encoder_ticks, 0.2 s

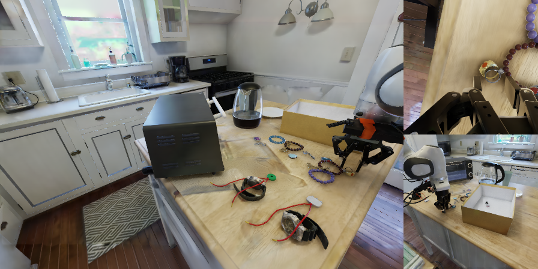R joints -38 -1 13 -162 1 160 52, 336 -154 22, 0 1 -100, 97 22 1, 35. Camera 302 467 382, 71 -53 -47, -63 -78 -6
1620,2032,2194,208,2063,3866,2638,35

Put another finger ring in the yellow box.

1620,2032,2194,208,2063,3864,2638,31
